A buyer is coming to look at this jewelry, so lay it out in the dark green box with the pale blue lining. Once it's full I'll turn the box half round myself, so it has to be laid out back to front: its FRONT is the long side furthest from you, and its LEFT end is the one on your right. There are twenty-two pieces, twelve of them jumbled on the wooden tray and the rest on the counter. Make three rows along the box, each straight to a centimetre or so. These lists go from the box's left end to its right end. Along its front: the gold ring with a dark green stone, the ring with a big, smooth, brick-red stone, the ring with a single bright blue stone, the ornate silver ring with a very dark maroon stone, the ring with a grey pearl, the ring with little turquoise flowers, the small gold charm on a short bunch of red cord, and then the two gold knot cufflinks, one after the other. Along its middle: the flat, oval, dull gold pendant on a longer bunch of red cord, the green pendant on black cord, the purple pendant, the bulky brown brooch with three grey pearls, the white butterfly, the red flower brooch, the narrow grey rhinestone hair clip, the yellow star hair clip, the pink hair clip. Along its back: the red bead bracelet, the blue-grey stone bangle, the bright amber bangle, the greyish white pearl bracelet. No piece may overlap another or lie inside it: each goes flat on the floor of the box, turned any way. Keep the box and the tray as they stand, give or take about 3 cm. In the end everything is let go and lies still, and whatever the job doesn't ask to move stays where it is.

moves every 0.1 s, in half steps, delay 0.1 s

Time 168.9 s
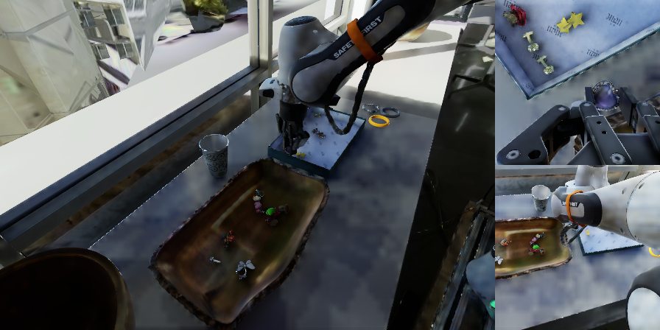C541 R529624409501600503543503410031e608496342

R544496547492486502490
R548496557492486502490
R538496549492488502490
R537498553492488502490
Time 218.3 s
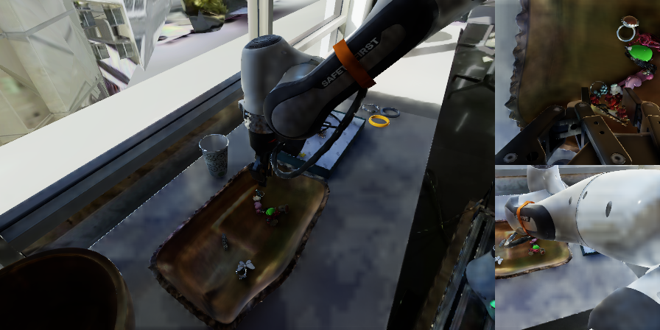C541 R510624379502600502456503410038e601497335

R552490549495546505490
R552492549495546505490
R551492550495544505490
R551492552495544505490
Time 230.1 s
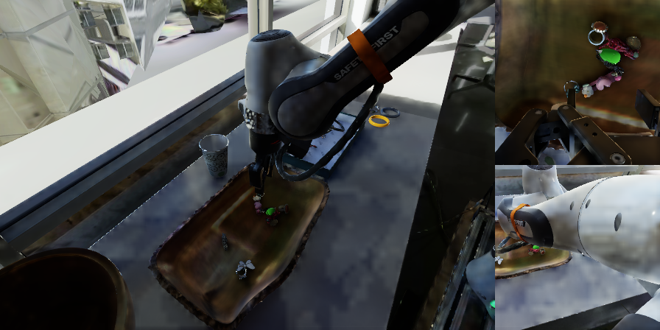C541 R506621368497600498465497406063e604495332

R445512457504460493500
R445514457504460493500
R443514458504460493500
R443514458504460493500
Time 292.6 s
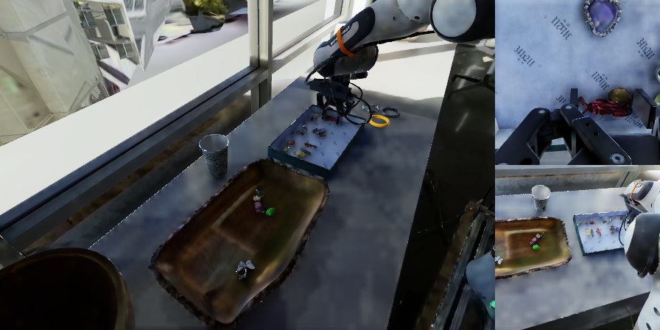C541 R578642475500600500425500567058e601520373

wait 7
R500476498
R500452498
R501430494
R501414487
R495414468496490499500
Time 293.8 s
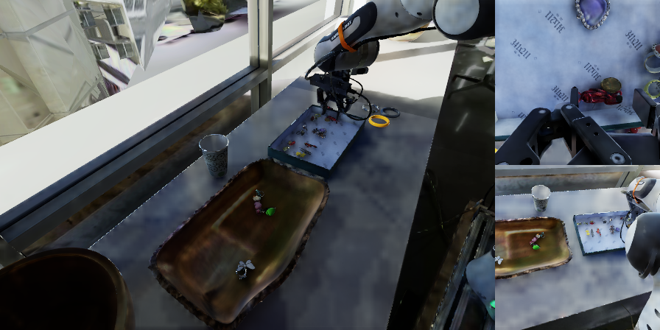C541 R577637477499600502426498567058e602518372

R489420453495480497500
R483438434497472495495
R481454418497468495495
R478468406497466495500
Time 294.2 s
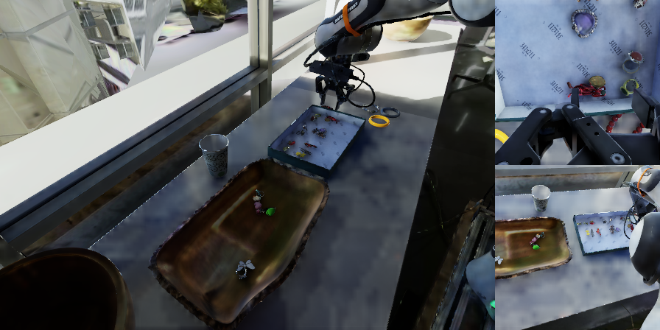C541 R573626475498600502422497563055e604513368

R479474400497466495500
R479478400497464495500
R479478402499464496500
R475480399499462496500
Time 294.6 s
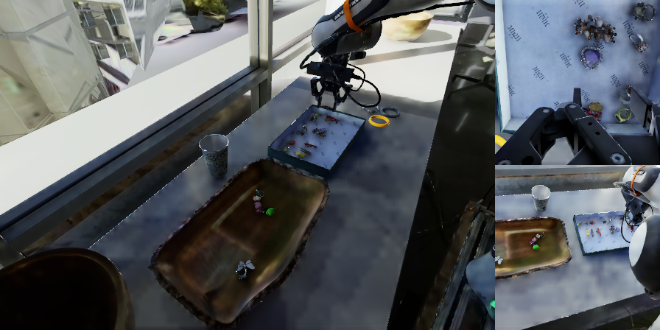C541 R567623464499600500414499551053e604507361

R470482396501460498500
R467484393501458498500
R477486411502466500500
R477488411502464500500
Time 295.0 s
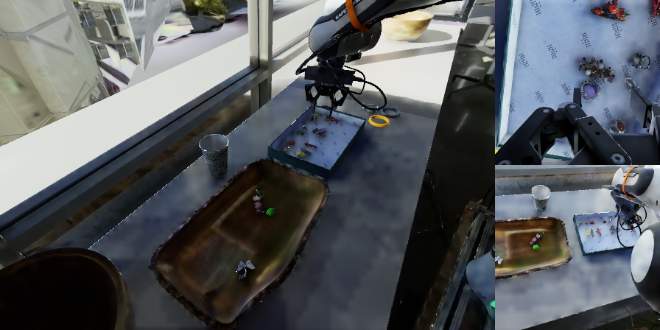C541 R560621451499600499406500535053e606502355

R477488411504462499500
R472490404503460497500
R477490417503466497500
R476492413504466499500
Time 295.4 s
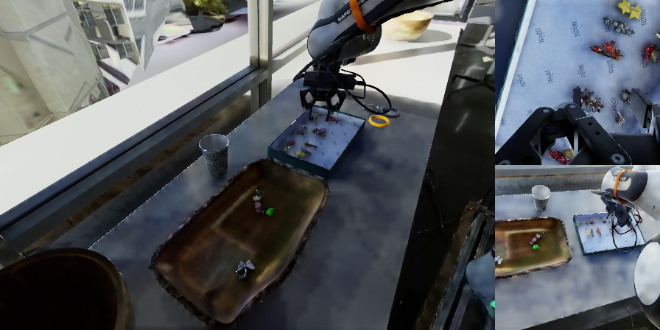C541 R555620441500600498403500523053e608499350

R476492413504462499500
R472492406504460499500
R480492421504466499500
R477492417504464499500
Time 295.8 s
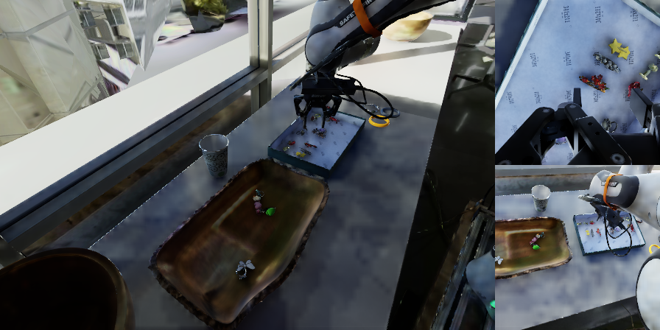C541 R549619430500600498400500508053e610497346

R476494415504462499500
R471496408504460499500
R478496423504466499500
R478496421504464499500
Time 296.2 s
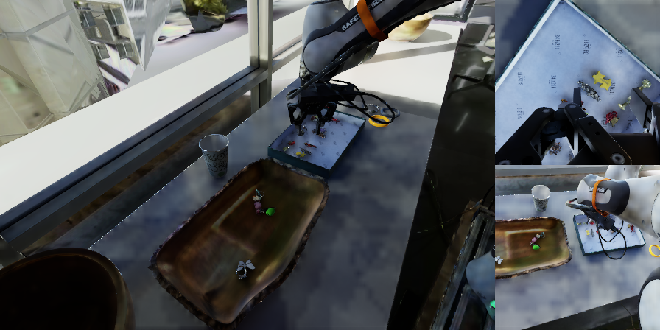C541 R542619418500600498400500492053e611495342

R477498419504462499500
R472498412506460499500
R479498427506466501500
R478498423506464501500
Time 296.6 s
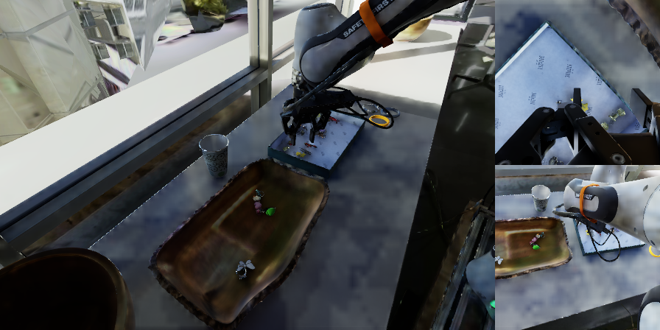C541 R535619407500600498403499478053e612493339

R478500421504462501500
R472500414504458499500
R479500429504464499500
R477502427506464499500
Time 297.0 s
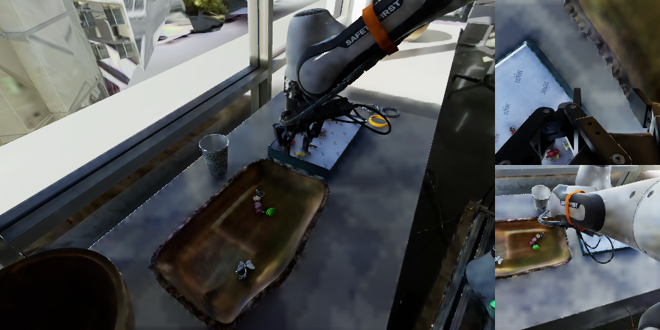C541 R530619396500600497407499463053e612493336

R477504425506462501500
R473504418506460501500
R480504431506466501500
R478504429506464501500
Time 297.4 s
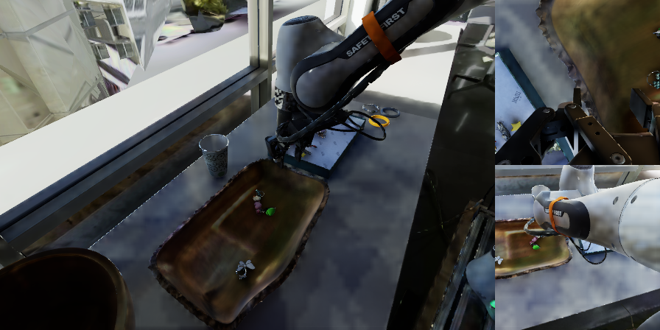C541 R524620387500600498412499452053e611493334

R477506427504462501500
R474510422504460499500
R478510433504466499500
R480514441506468499500
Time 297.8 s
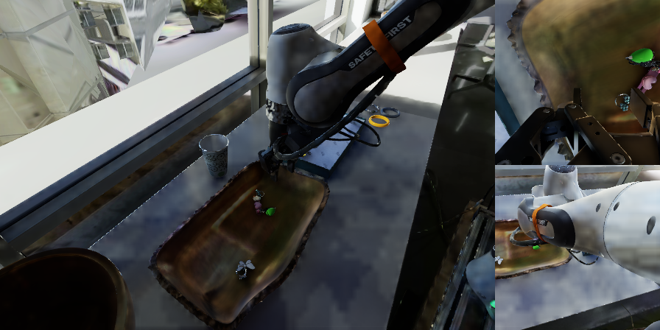C541 R518621374500600497421498438053e610493332

R483516453506470501500
R485520460506472501500
R492518473506478499500
R495518479506480499500
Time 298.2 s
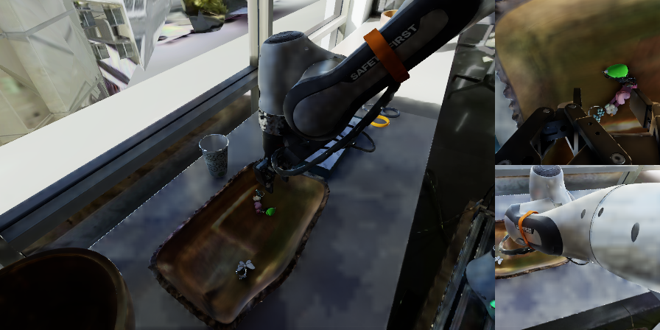C541 R515622368500600498427498432053e608493331

R496518482504482499500
R494518483504482501500
R494518483504482501500
R494516483504484501500
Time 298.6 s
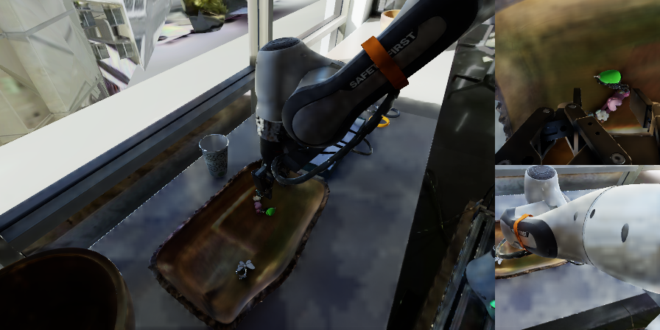C541 R514624366500600498430498428053e607493331

R494516481504484499500
R494516481504484499500
R495514487504486499500
R496510493506488501500
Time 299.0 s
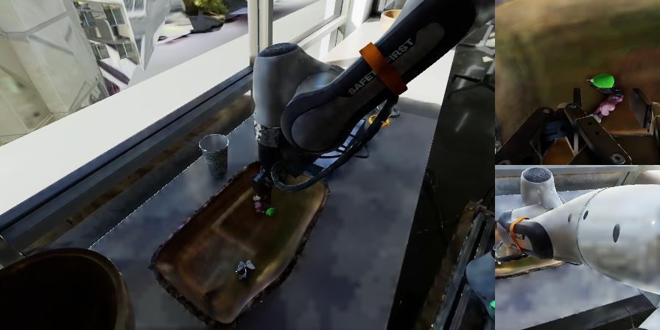C541 R513625363500600497433498426053e606494331

R497508497506488501500
R500506498506490501500
R500506498504490499500
R501506498504490499500
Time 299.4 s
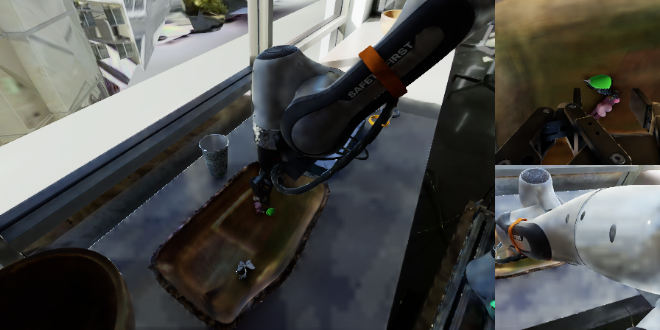C541 R512626363500600498434499425053e606494331

R501504498504492499500
hold
hold
hold
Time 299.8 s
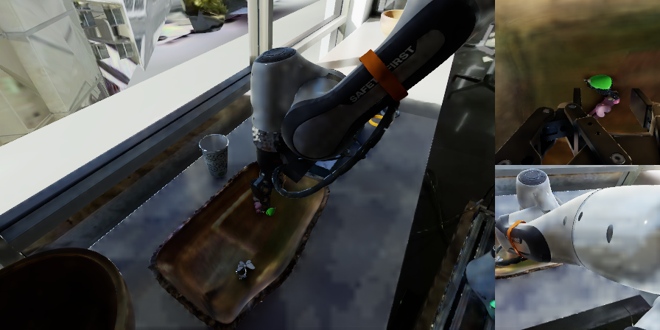C541 R512626362501600500437500422053e605494331

hold
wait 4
R500518502500498502500
R500536502
R502538501500496500500
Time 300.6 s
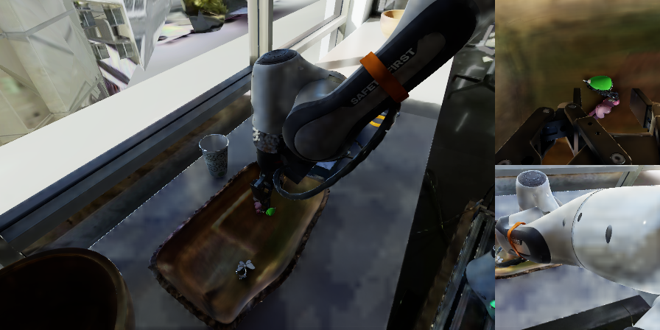C541 R512628362500600500437500422053e604495331

R500544502
R497542503500494498500
R495540503
R495536503
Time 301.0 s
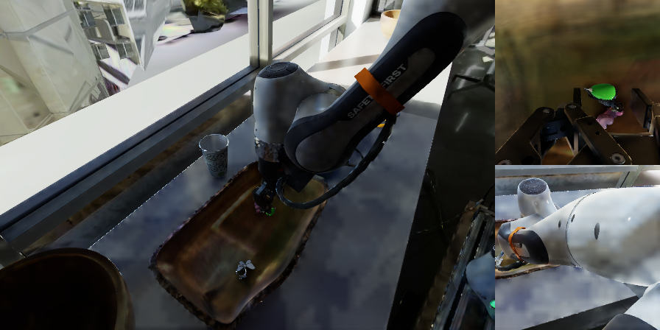C541 R513633362500600500439500421053e602496332

R495526505
R495520505
R495518505
R495516505
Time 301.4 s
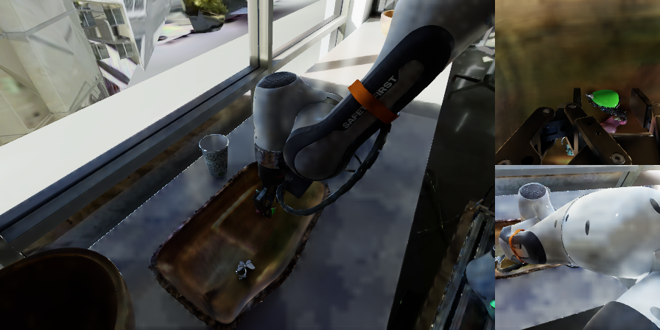C541 R513637362500600500440500420053e600497332

R495518505
R495518505
R497516505
R499514504
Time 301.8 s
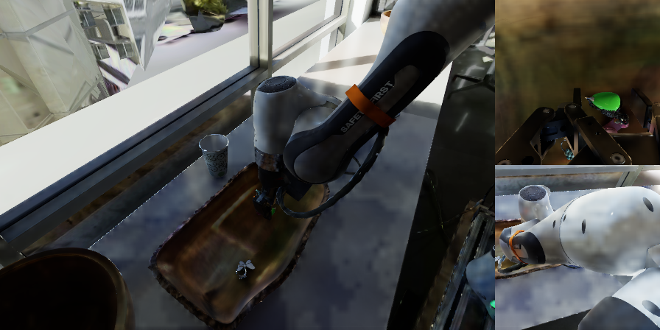C541 R513638362500600500440500420053e599498333

R499510504
R499506504
R499504504
R499504504
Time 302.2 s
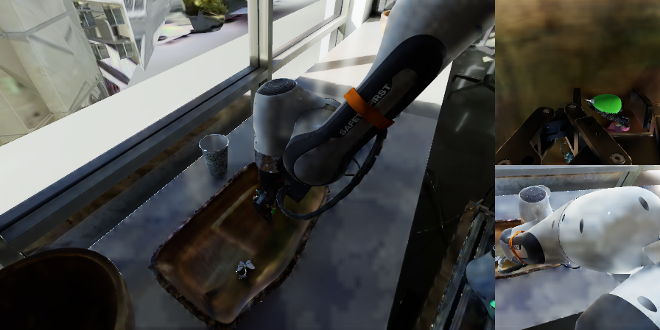C541 R513640362500600500440500420053e598498333

R499504504
R499502504
R499502504
R499500504
R499500502
hold
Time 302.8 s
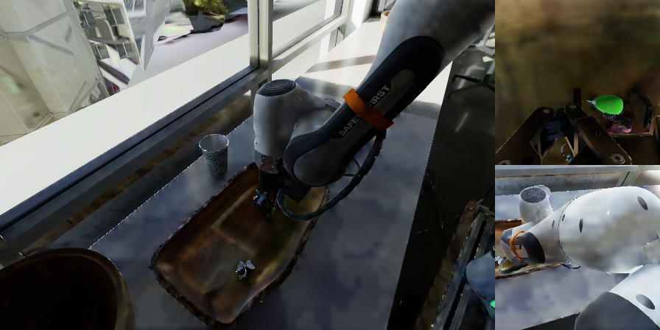C541 R513640362501600500440500420053e598498333

hold
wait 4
R498500500500500500460
R498500500500500500460
R498500500500500500460
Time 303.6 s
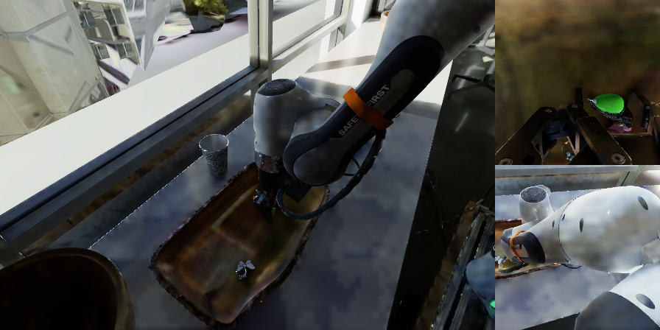C541 R513640362500600500440500420045e598498333

R500500500500500500461
R500500500500500500471
R500500500500500500471
R500500500500500500471
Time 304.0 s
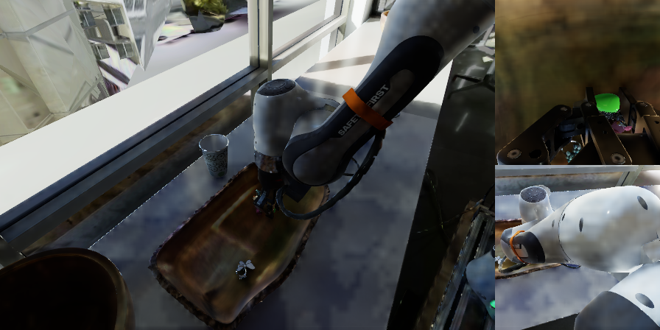C541 R513640362500600500440500420029e598498333

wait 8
R502476500
R502452500
R505430503
R513414505
R530420522498506499490
R543434537497512497490
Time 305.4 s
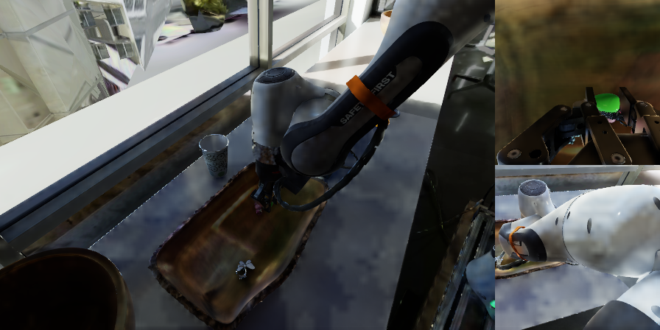C541 R511633364499600501440500420029e601497333

R555452551497516497490
R561468558497518497490
R564476557497520497490
R566480553497520497490
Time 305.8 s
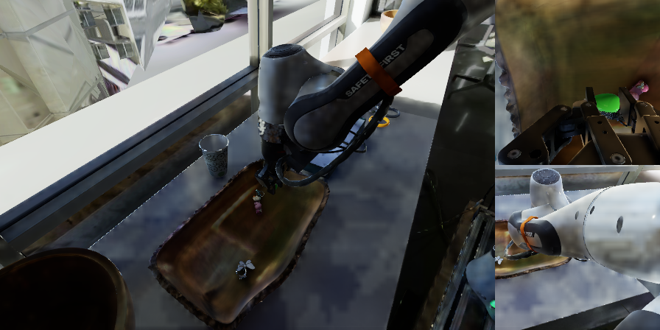C541 R516627375499600501433500426029e606494333

R565480549495522497490
R564480547495522497490
R566480553496524499490
R566480557496526499490
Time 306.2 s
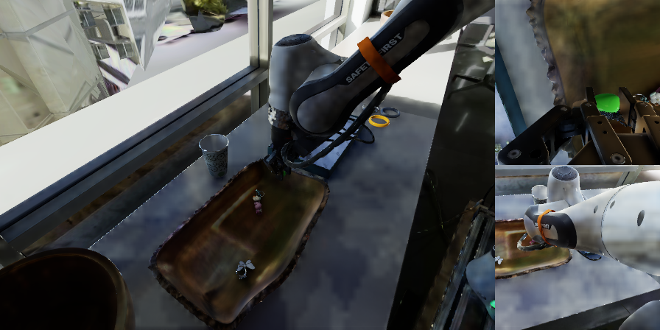C541 R523626386500600502426501432029e608494335

R569482560494528499490
R556484538494524499490
R554484539494524499490
R552484539494526499490
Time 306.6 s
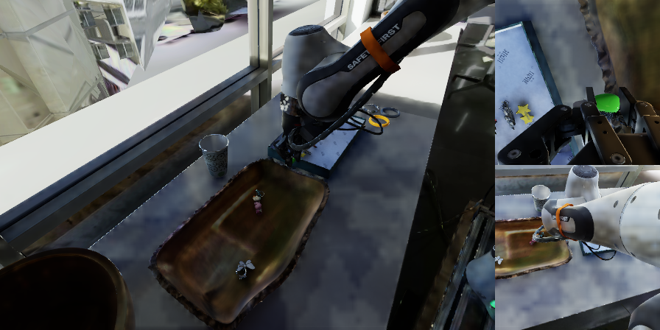C541 R530625396500600503420502440029e610494337

R556484549492528500490
R546484539492524502490
R545484543492526502490
R544486547492526502490
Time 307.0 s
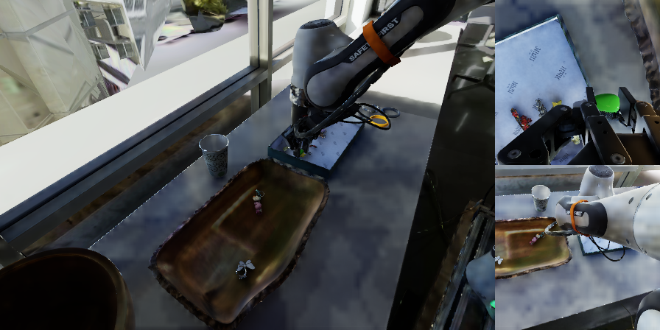C541 R537625406500600503414502448029e611494339

R546488557492528502490
R537490545492524500490
R536494547492524500490
R534498552492526500490
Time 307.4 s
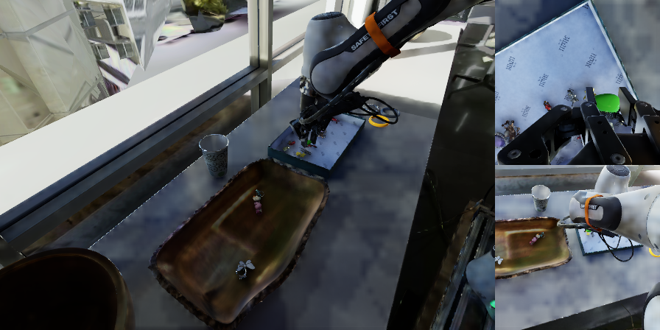C541 R544623416500600503409501458029e613494341

R539500563492528500490
R532500550494524499490
R533500554494526501490
R531500554492526502490
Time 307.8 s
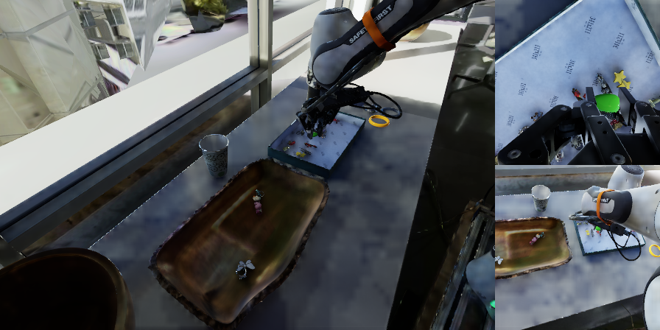C541 R551624427501600503405501468029e612495345

R535502564492530502490
R528500551492524502490
R529502555492526502490
R530504557492526502490
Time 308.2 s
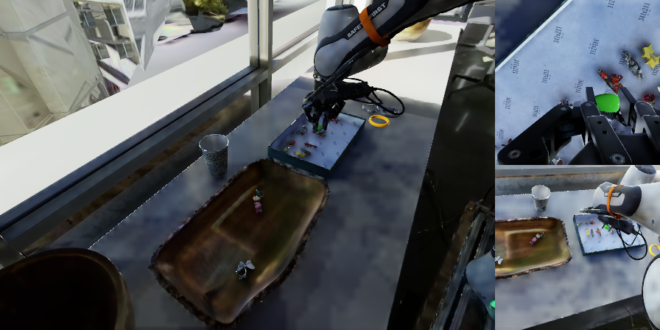C541 R556624436500600503403501477029e611497348

R536504566494528501490
R529504553494524501490
R530506557494526501490
R528506559492528502490
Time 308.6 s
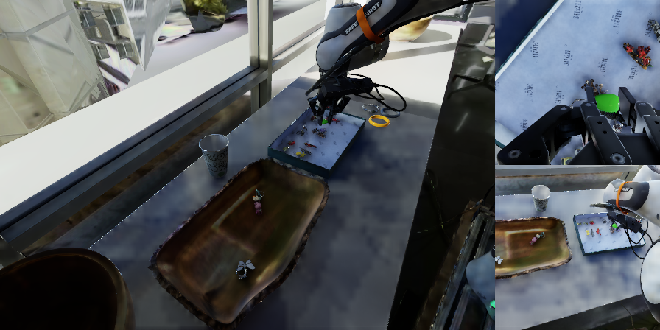C541 R563625446501600503401501487029e610499352

R531506565492528502490
R525506556492524502490
R520508551494522501490
R514508542495520503490
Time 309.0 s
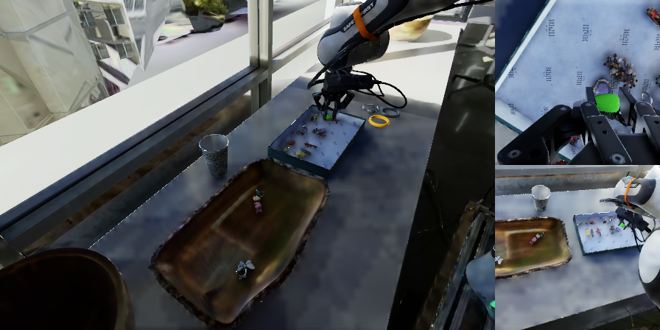C541 R570627456501600502400501498029e608503358

R508506535495520503490
R503502522495516503490
R502502518493514504490
R499502513493514504490
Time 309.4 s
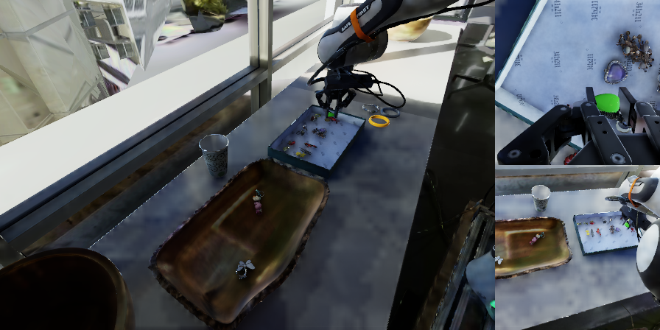C541 R572628462501600503400501504029e607506361

R501502512495512503490
R501502512495512503490
R500502510495512503490
R500502510495512503490
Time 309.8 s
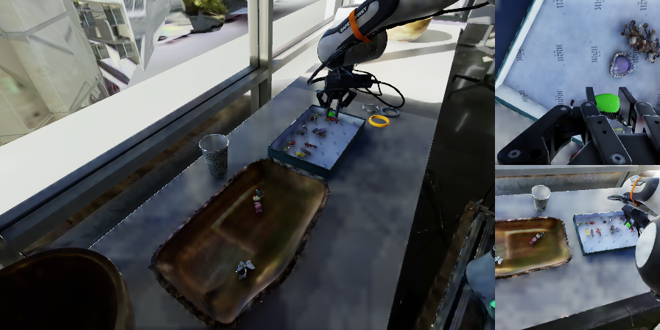C541 R574629464501600502400501507029e606507363

R500500510495512503490
R497498505495510503490
R494496499495510503490
R491494496495508503490
